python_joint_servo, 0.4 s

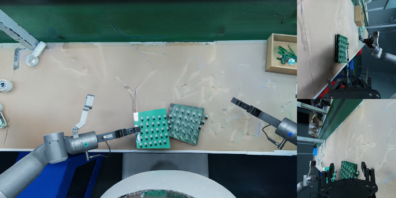R joints -21 98 -43 -111 126 -4 42, 295 -250 105, 58 72 -38, 3 -48 -87, 69. L joints 35 70 17 -119 -107 29 -20, 209 95 97, 23 -91 -35, 2 -35 94, 8. Camera 162 1 853, 20 7 -98, 0 -100 -7
right.servo_j([-0.371, 1.706, -0.756, -1.936, 2.202, -0.072, 0.728])
right.gripper.move(0.069)
left.servo_j([0.607, 1.220, 0.299, -2.078, -1.868, 0.510, -0.349])
left.gripper.move(0.008)

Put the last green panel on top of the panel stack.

right.gripper.move(0.070)
left.servo_j([0.468, 1.115, 0.366, -2.066, -1.857, 0.608, -0.259])
left.gripper.move(0.000)
